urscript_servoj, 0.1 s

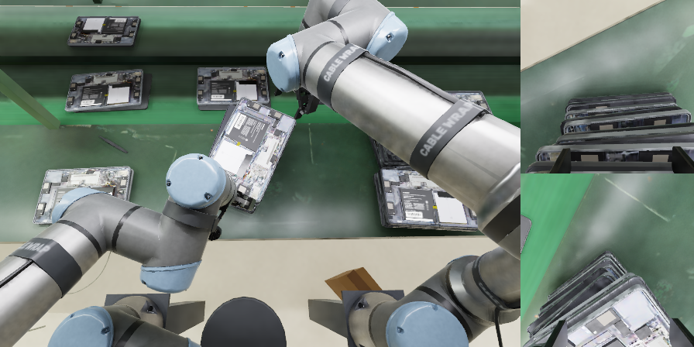R joints -61 -103 -95 -73 105 88, 524 -85 209, -14 21 -97, -85 -52 1, 88. L joints -110 -72 -141 -41 94 -175, 306 71 143, 28 -3 -96, 40 91 9, 88. Camera 78 -2 771, 41 -2 -91, -1 -100 1
servoj([-1.0605, -1.7988, -1.6635, -1.2654, 1.8317, 1.5284]) # right
rq_move(0) # right
servoj([-1.9150, -1.2508, -2.4567, -0.7237, 1.6341, -3.0559]) # left
rq_move(0) # left

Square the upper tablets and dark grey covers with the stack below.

servoj([-1.0548, -1.7296, -1.7616, -1.1971, 1.8247, 1.6913]) # right
servoj([-1.9148, -1.2560, -2.4528, -0.7185, 1.6336, -3.0556]) # left
